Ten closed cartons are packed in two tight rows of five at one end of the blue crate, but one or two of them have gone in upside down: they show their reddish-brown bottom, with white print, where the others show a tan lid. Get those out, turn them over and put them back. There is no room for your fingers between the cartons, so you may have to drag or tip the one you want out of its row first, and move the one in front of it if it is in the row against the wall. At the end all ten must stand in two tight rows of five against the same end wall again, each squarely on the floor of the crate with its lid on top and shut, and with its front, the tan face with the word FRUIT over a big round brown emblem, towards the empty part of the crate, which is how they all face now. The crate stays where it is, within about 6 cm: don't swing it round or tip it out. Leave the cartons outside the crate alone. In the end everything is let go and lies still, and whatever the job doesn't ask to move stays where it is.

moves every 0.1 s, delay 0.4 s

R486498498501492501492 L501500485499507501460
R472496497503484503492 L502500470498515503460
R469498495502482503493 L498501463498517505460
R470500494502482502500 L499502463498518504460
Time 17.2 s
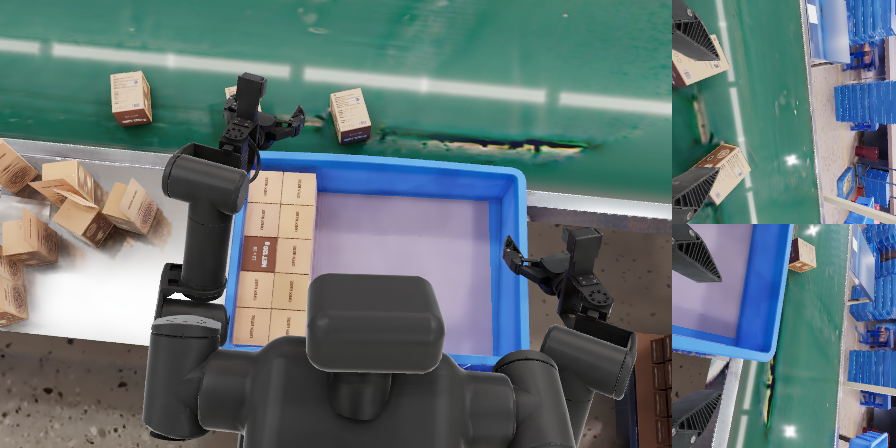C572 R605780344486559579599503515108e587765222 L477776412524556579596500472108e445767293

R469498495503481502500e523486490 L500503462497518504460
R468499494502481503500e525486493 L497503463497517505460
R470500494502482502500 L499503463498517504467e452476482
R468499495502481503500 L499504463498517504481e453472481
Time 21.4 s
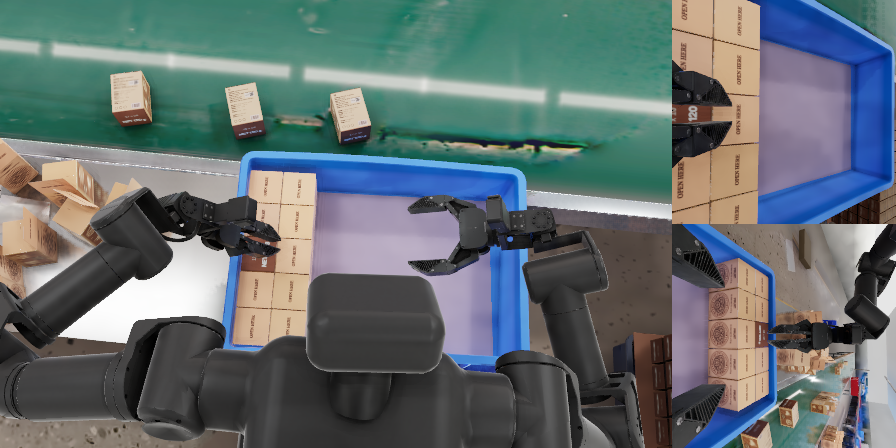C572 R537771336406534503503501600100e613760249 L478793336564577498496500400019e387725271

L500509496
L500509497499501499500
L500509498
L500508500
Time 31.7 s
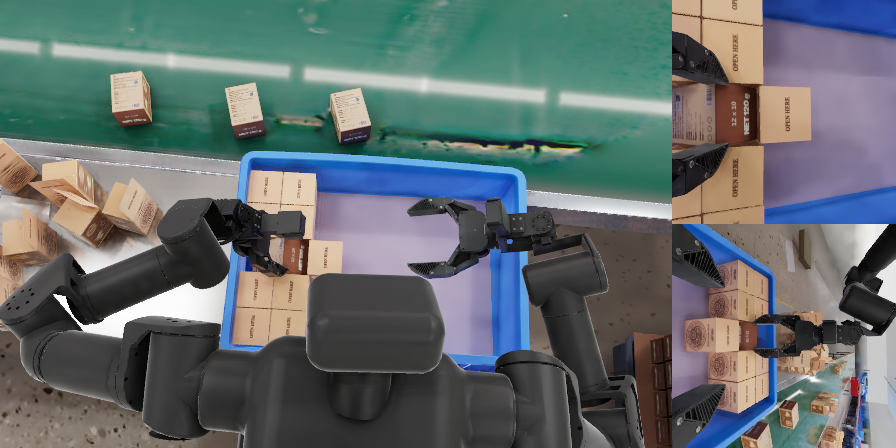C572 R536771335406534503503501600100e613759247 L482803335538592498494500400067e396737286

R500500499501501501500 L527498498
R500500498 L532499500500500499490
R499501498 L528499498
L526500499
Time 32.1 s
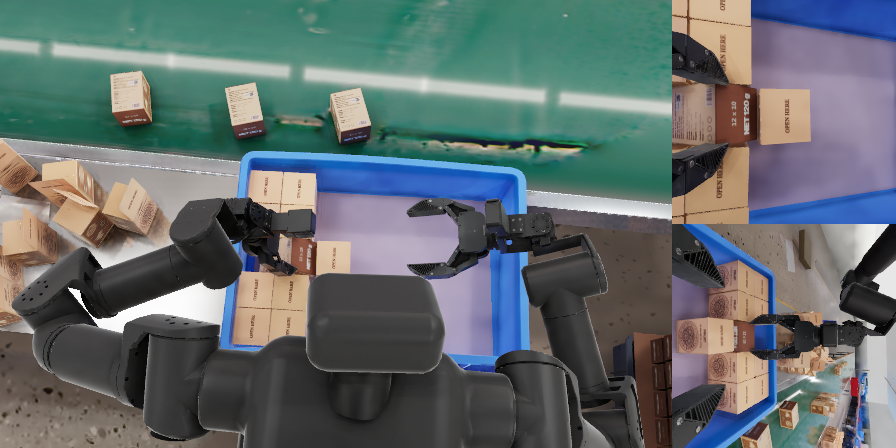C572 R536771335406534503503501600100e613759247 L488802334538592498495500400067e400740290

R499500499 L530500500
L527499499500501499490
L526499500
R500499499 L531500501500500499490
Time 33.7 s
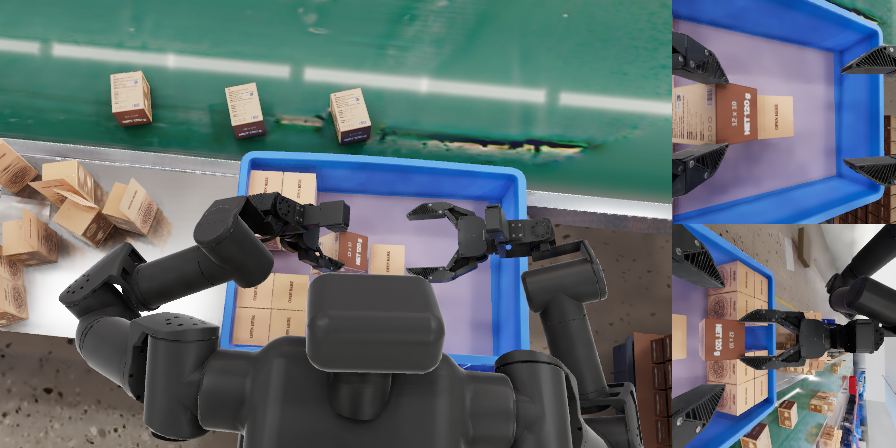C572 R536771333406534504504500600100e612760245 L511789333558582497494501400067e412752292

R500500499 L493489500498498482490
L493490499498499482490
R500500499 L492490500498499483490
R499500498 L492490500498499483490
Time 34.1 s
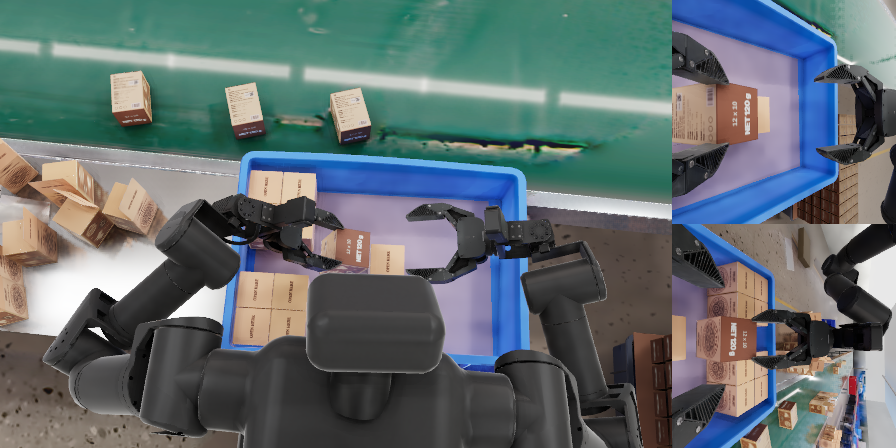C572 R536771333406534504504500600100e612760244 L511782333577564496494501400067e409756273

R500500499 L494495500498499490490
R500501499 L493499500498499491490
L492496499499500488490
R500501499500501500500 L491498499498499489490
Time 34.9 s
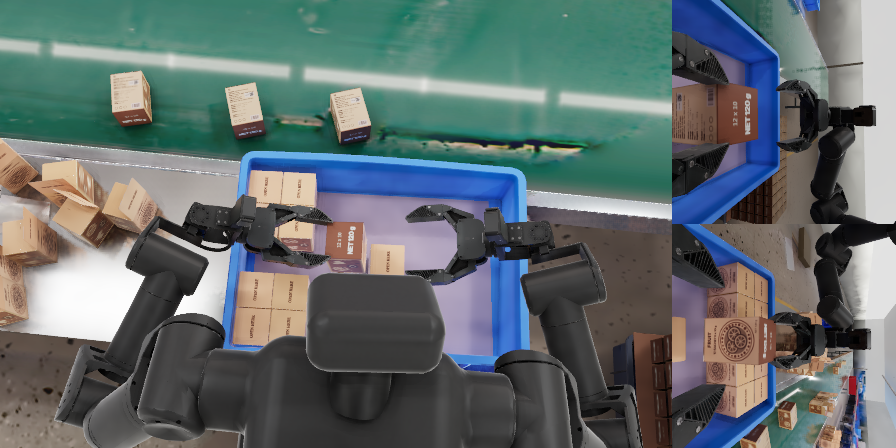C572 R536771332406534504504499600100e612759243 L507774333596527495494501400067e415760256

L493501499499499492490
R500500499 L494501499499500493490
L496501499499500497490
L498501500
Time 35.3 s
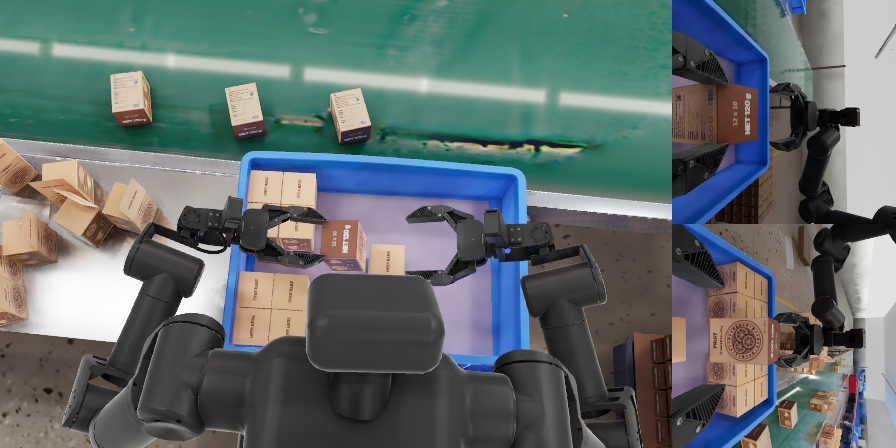C572 R536772332406534505505499600100e612759243 L505773334598517495495501400067e417762254

hold
hold
hold
R486506501
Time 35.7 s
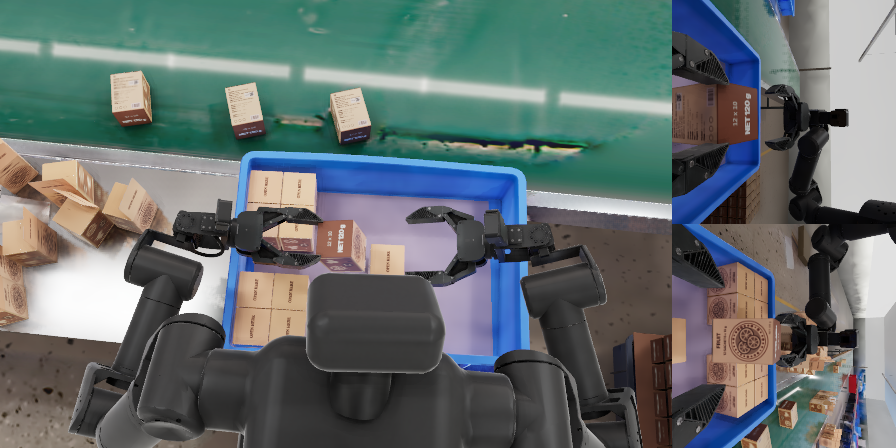C572 R536772332406534505505499600100e612760243 L503773333599511495495500400067e419763253

R472511501
R464512500499499500500
R464512500
R463511500
R463512500499500500500
R464513500499500500486
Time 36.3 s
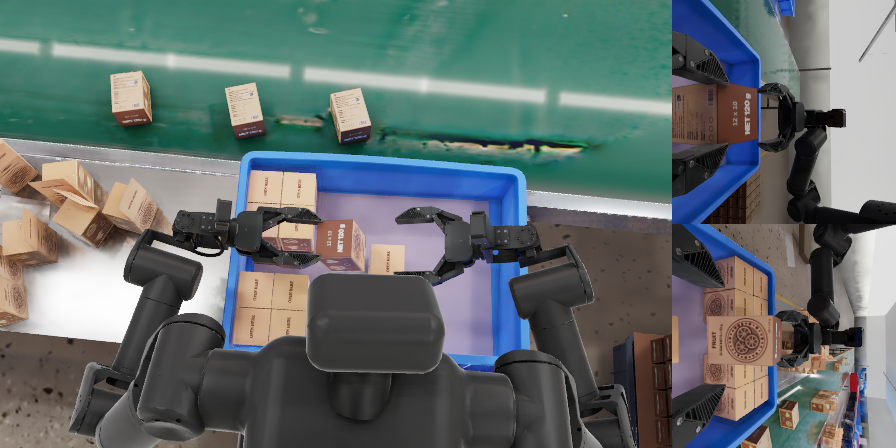C572 R529775332406534505505500600100e609761244 L503773334599511495495500400067e419763253

R464512500499499501486
R478507499499499501489
R491503499500500500465
R497502501500500499469
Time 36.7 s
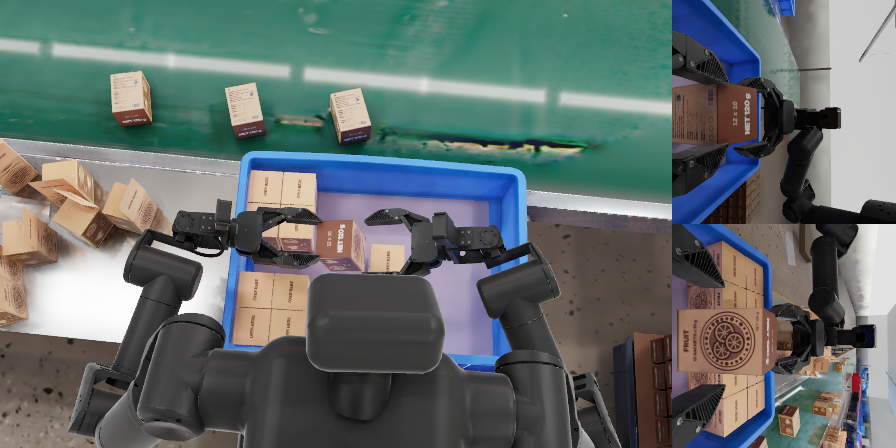C572 R515780333406535505506500600099e604765247 L503773333599511495495500400067e419763253

R497501500500500500476
R497500499500500500485
R498500499500499500485 L501499500500500499540
R498500499500499500485 L501499500500500499540
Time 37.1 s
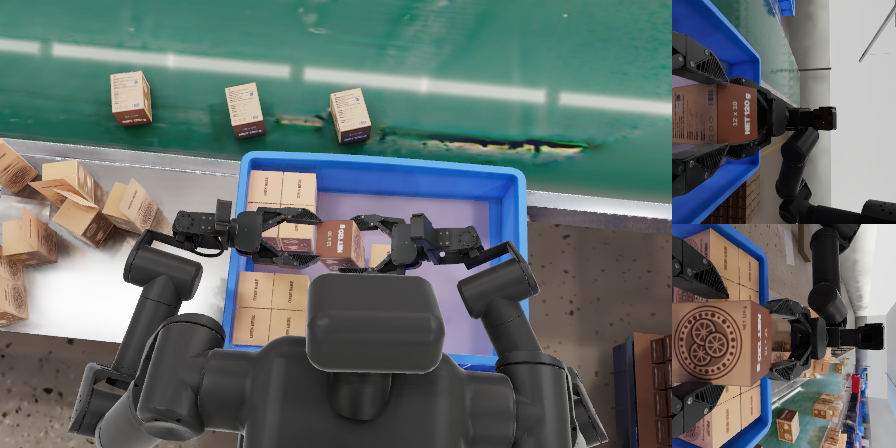C572 R507782334406534505506500600078e600767249 L503773333599511495495500400067e419763253

R498500499 L503494500500500500535
L504489500500500500518
R500500500515494500490 L504486500500500505506
R500500500530489500490 L503488500500500510500
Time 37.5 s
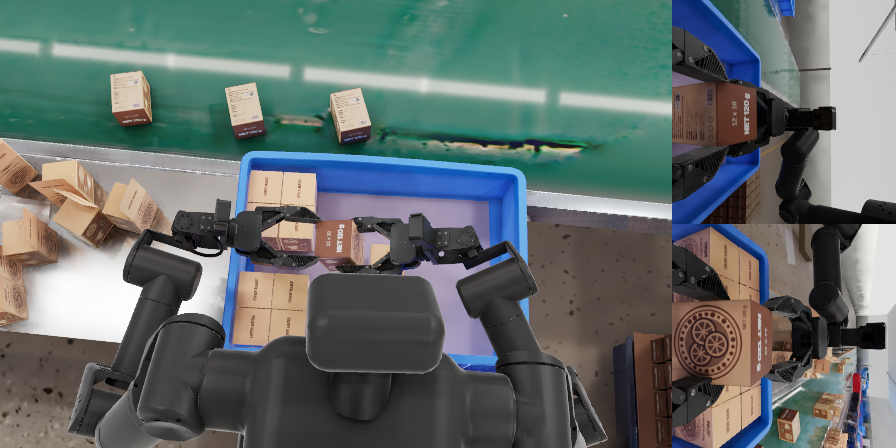C572 R507783334406535505506500600073e600767249 L503773333599510495495500400081e419762253

R501504499539486498490 L502492499501501512500
R501504500527490498490 L500496501502501507500
R502503500531488499490 L499498502502500507500
R501500502544484499490 L499501502501500510500
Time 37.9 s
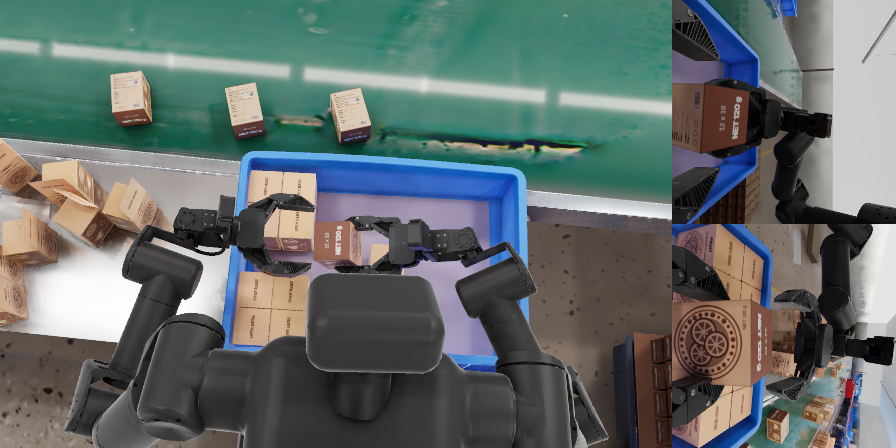C572 R506782334406534505500484599073e601767249 L504769333599514495496499400108e417762253

R502502501531488499490 L500498501501500507500
R502501503533488499490 L500498501501500507500
R501500502546484499490 L499500501501500510500
R501499504552481499490 L499499501502501512500
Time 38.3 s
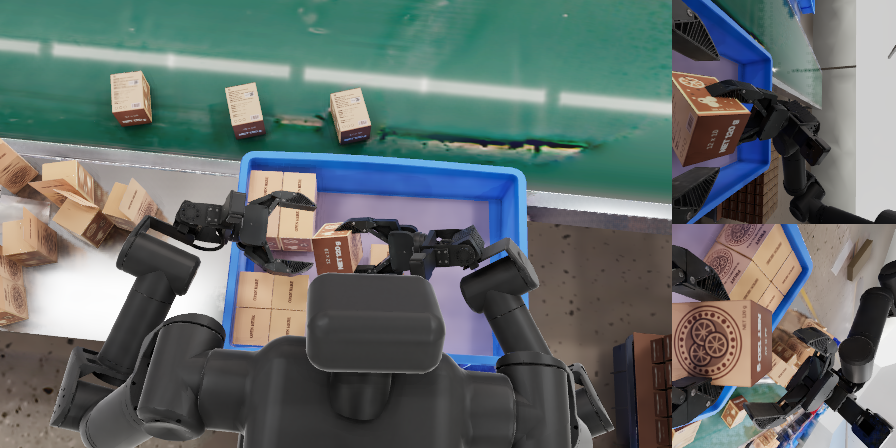C572 R506782333406534505482438577073e603766253 L505769333596527495495499400108e412759256

R502496506553481499490 L500499501501501512500
R502494507553482500490 L500498501501500512500
R502492507556481500490e525489502 L500498502502500512500
R504495503565477499490 L500498501502501512500
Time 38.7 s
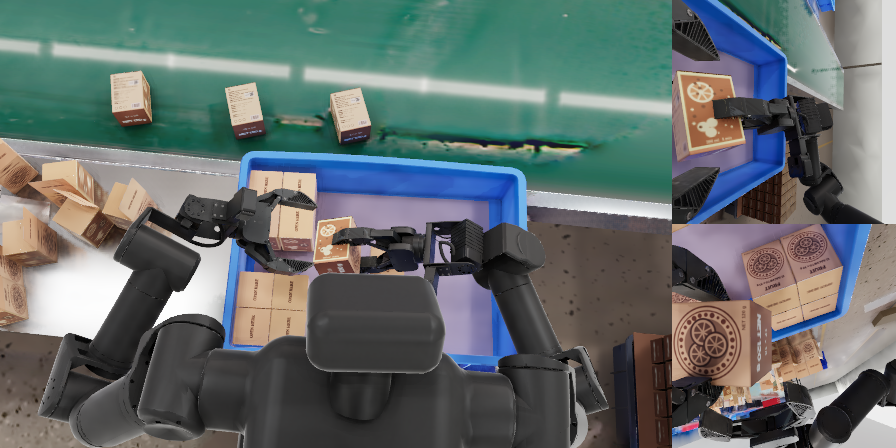C572 R506784332406535504467408523073e601766263 L504769333592539495496499400108e409756260

R506497498577471497490e572463493 L500498501501501511500
R504493488586463496490e570460491 L500498502501501511500
R502490474587458494490e559463490 L507504502502500507495
R499491463583457492490e545469491 L515508502502500502495
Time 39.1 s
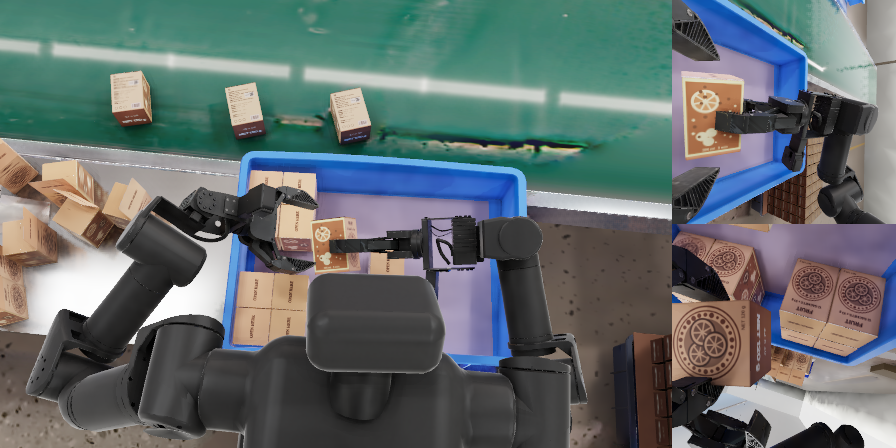C572 R505784335406534508465412468073e597766268 L504769333584554496496499400108e405752268

R497497459556466493490e529479493 L520514499500501500480
R497502466529478495490e515488496 L520516500500501500482
R498502485507493499490 L513510500500500500460
R499497499 L506504501500500500462
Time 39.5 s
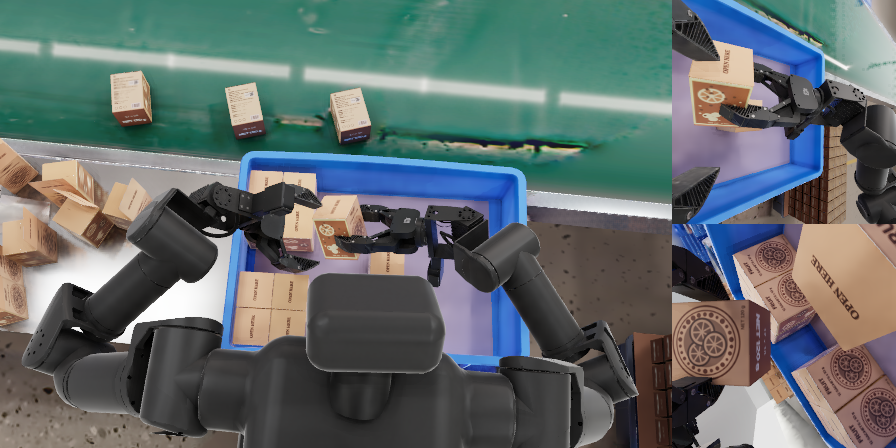C572 R508783343407532516472463411073e612758266 L506771333577564497496500400107e404750277

L501500503500500500472
L501500500500500500486
R500498500500500500529 L501500500500500500486
R501498500500500500529 L501500500500500500486
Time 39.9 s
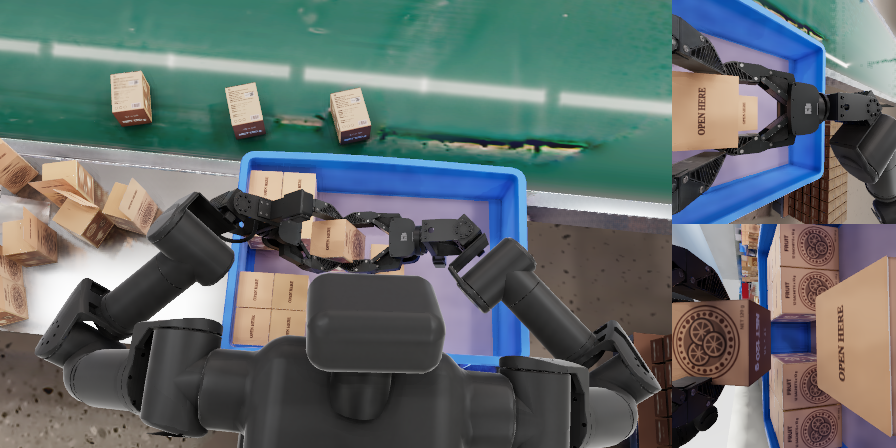C572 R507783334406534505494499400073e619754264 L512776333577564496495500400078e407753278

R515494500500500500524
R530491500500500500511 L500499502
R531492500 L500499502
R531492499 L499514500500500505490
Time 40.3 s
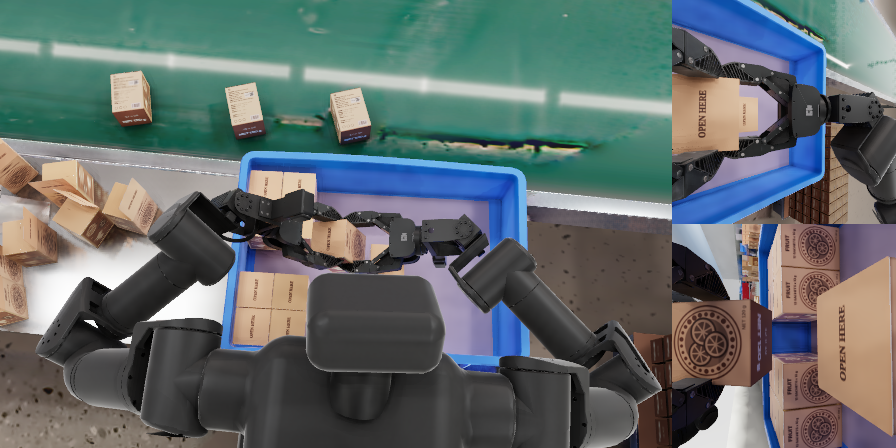C572 R507783333406534505495500400082e619753264 L512776333577564496495500400071e407753279

R533490498 L499528499500500510490
R536490499 L499535498500501512490
R536490499 L499534498500501512490
R537490499 L499535498500500512490
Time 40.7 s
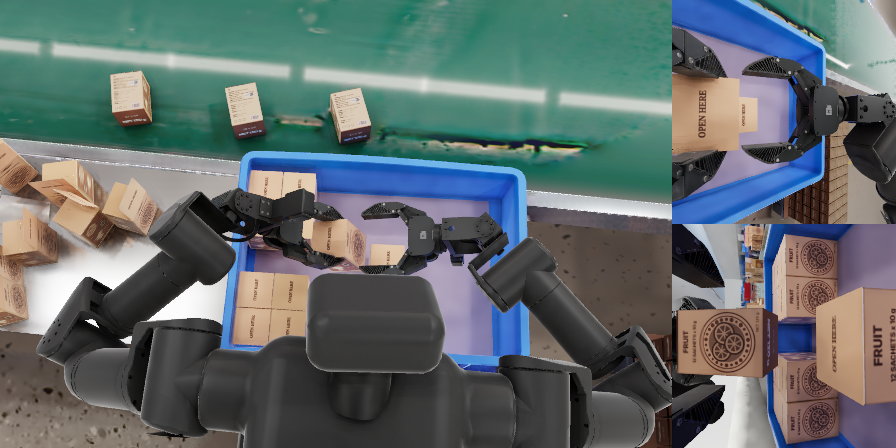C572 R516779333406533505495500400101e625748261 L512777333576565496496500400071e407753280

R535491500 L500532499501501511490
R523496500e512480496 L501520498500501507490
R519497500e510482497 L501516499500500505490
R520497499 L500516501500500504490
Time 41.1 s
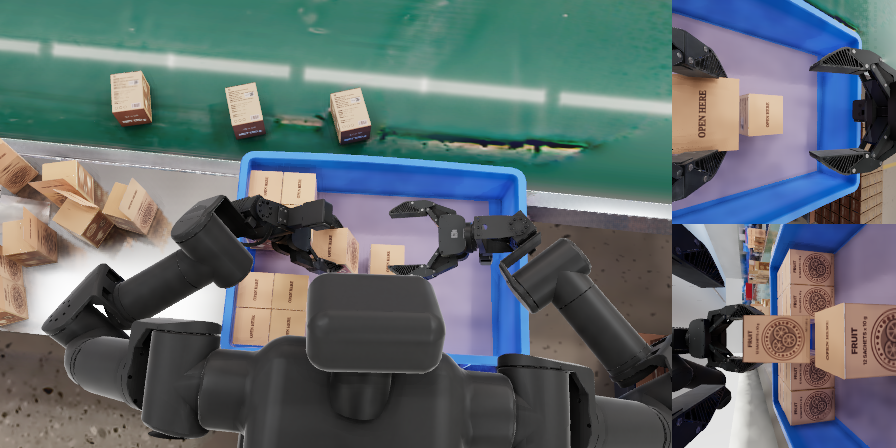C572 R530773332406533505495500400101e631740257 L511790333564576497496500400071e408752285

R520497500 L500516499500500504490
R516498499 L500513500500500503490
R513498499 L501510500500501502490
R511499500 L500508501
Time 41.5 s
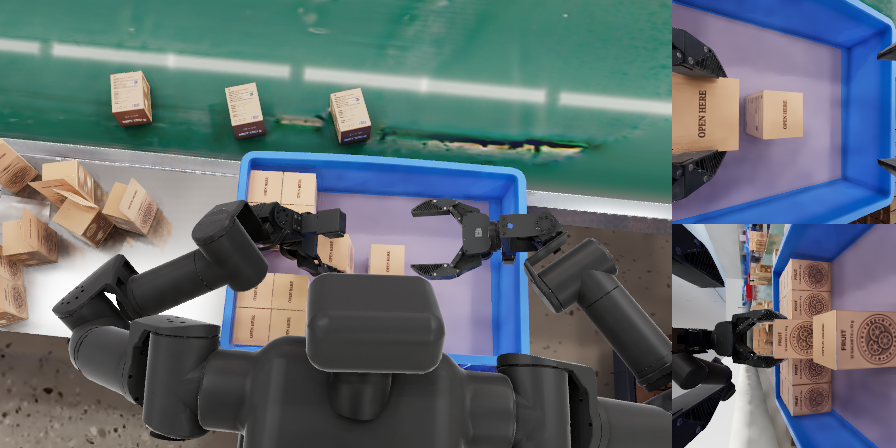C572 R539770332406533505495500400101e636732254 L511799332556583497496500400071e410752289

R509500500 L500506501501500502490
R508500500 L500506500
R507499499 L501505500
R507499500 L500505501500500502490
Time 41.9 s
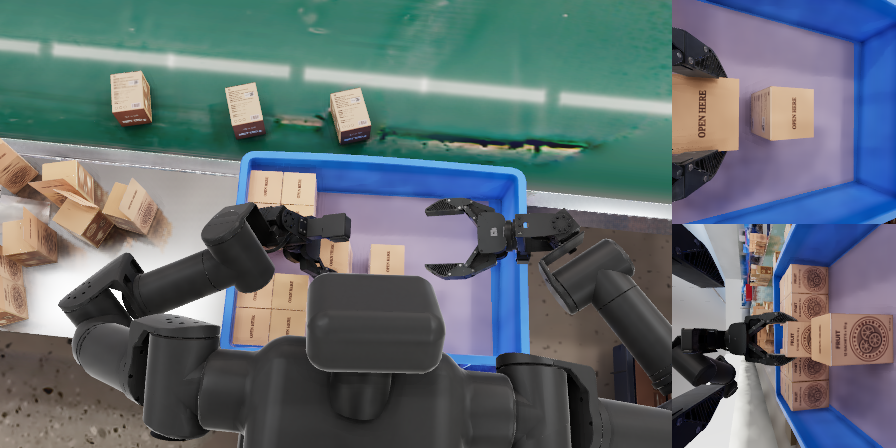C572 R544768332406533505495500400101e638728253 L511804332553585497495500400071e412752290

R508500500 L500506500e501498505
R505501500 L500503500
R503501500
hold
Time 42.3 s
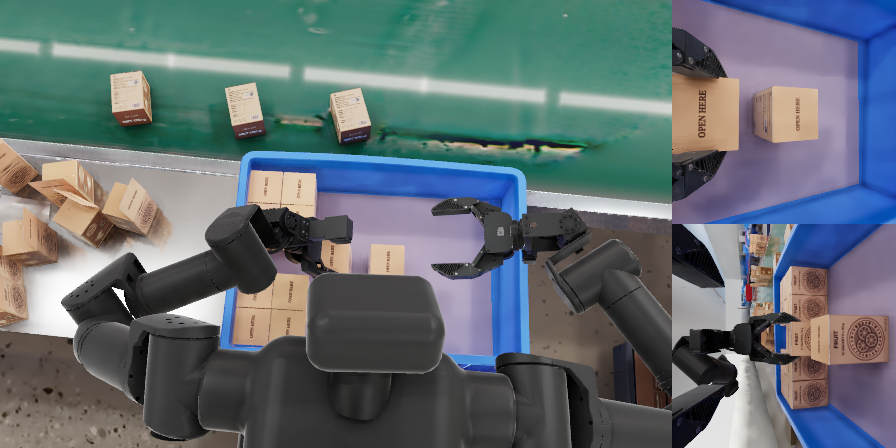C572 R547767331406533505495500400101e639726253 L511806332551586498495500400071e412753291

hold
hold
hold
hold
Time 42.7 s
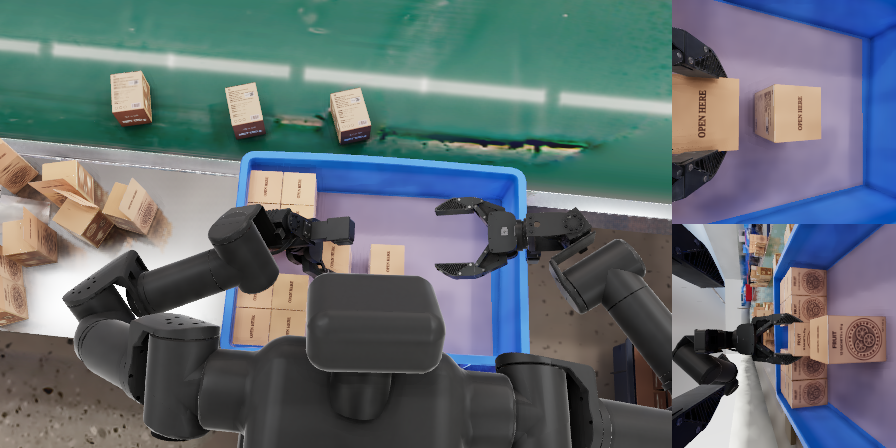C572 R548767331406534505495500400101e640725252 L511808332550586497495500400071e412752292

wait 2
L499502500
L497504501
L496506500
L496507499
L495505498
L493503498
L493502498
L494501498
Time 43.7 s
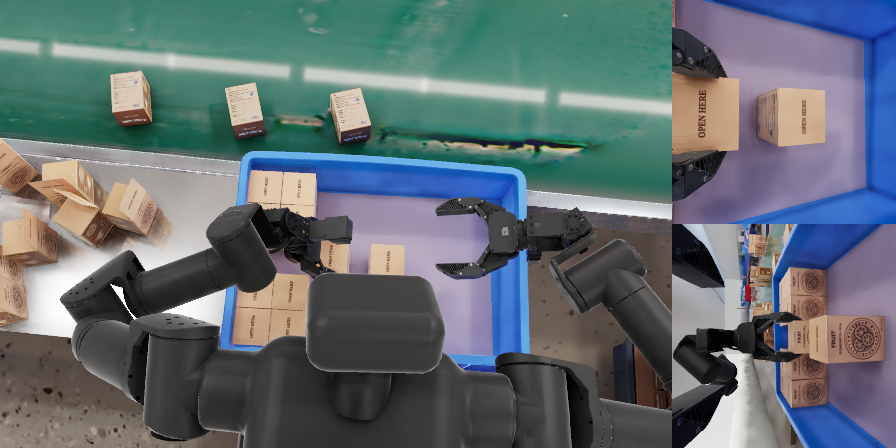C572 R549767331406534505495500400101e640725252 L510809333550586498495501400071e412752291

L494501497
L495501497
L494501497
L493500498
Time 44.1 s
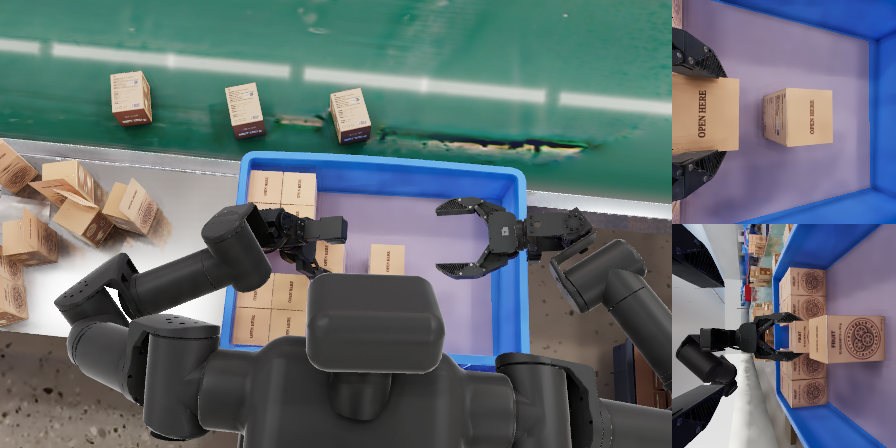C572 R549767331406534505495500400101e640725252 L508810334550586498495500400071e410751290

L494501498
L498501497
L500501497
L501501497
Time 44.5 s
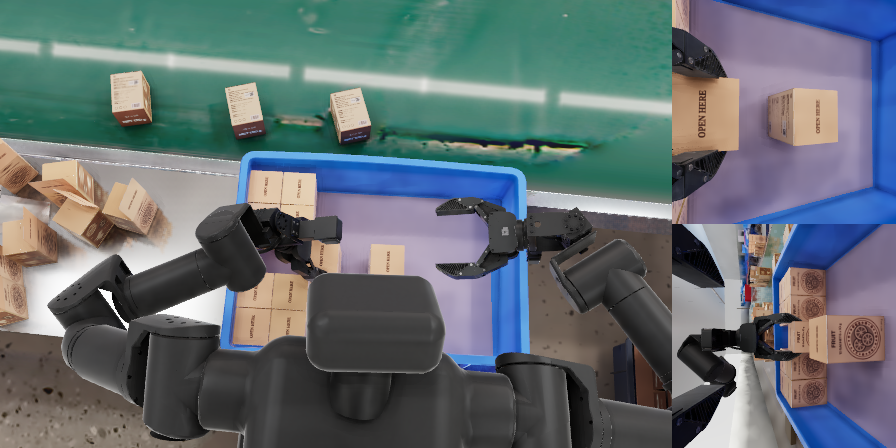C572 R549767331406534505495500400101e640725252 L505810334550586498495500400071e408750289

L501501497
L500501497
hold
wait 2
L501500500500500500534
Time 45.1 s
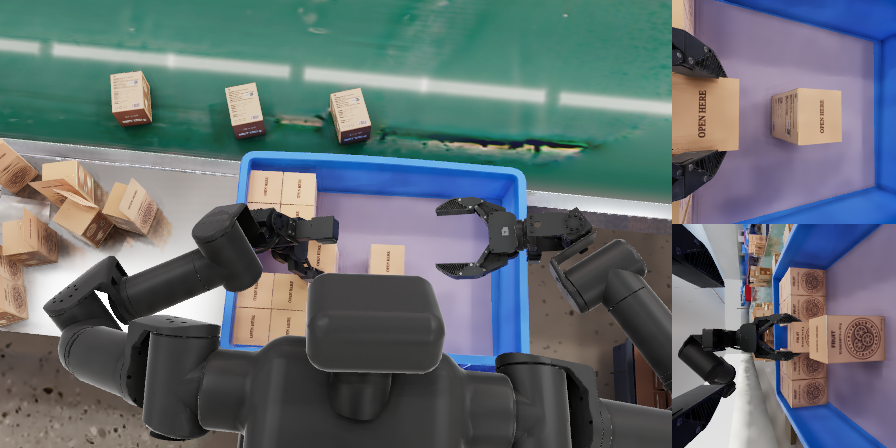C572 R549767331406534505495500400101e640725252 L504810333550586498495500400071e407749288

L501500500500500500534
L516500500500500501529
L530500499500500501513
L536498499
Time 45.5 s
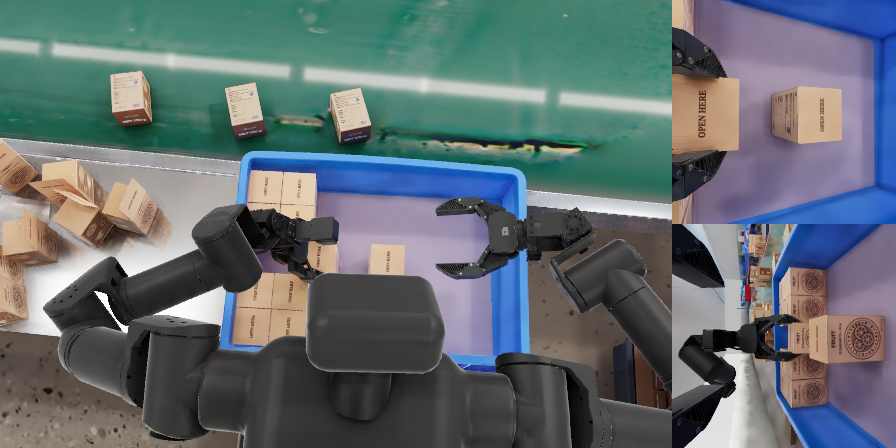C572 R549767331406534505495500400101e640725252 L504810333550586498495500400073e408750288

L521499501
L517499502
L517500502
L518500501
